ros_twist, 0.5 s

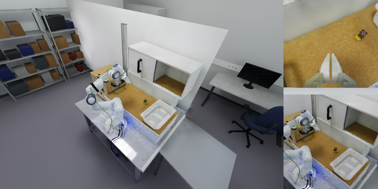R 319 119 280, 48 -23 -84, -42 -91 1, 4. Camera -615 -879 1257, 58 48 -66, 67 -74 6

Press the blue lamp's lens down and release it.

twist: {linear: {x: -0.038, y: 0.110, z: 0.032}, angular: {x: 0.01, y: 0.05, z: 0.37}}
gripper: {position: 0.003}
